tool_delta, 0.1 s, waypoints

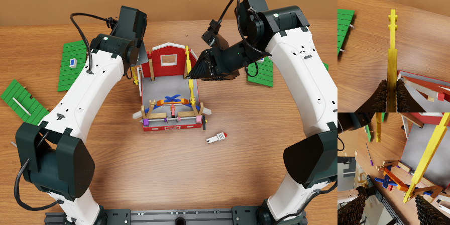R 76 529 298, -72 69 -7, 64 70 32, 60. L -126 598 411, -14 82 55, 96 -2 28, 11. Camera 789, 0 94 35, 100 0 0

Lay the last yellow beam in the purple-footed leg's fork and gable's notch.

R503500504503499498501 L476531432490502513489
